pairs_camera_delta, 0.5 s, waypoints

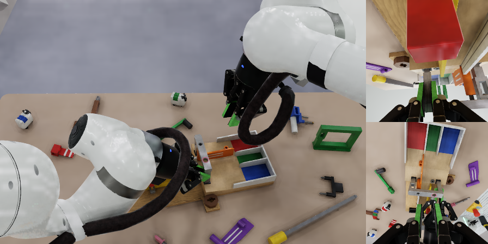R 109 -12 797, -27 68 68, 39 72 -58, 24. L 48 126 865, 69 31 66, -22 -77 60, 14. Camera 836, 0 -62 -79

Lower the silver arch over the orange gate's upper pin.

R: position x=+0 y=+0 z=+0 rotation rx=+0.0 ry=+0.0 rz=+0.0 grip=+1 | L: position x=+0 y=+4 z=+5 rotation rx=-0.1 ry=-0.1 rz=+0.2 grip=-14
